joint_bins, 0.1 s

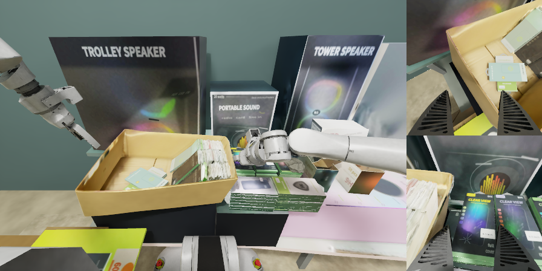R joints -23 -60 -82 -118 107 -18 -58, 382 -163 819, 70 4 -71, 6 -100 0, 101. L joints -20 74 99 -77 -34 59 -66, 327 490 962, 30 -18 -93, -52 -86 0, 109. Base. Camera -238 24 1312, 87 0 -50, 0 -100 0

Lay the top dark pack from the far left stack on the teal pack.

127 129 128 129 126 129 129 215 128 128 128 128 128 128 128 234 128 128 128
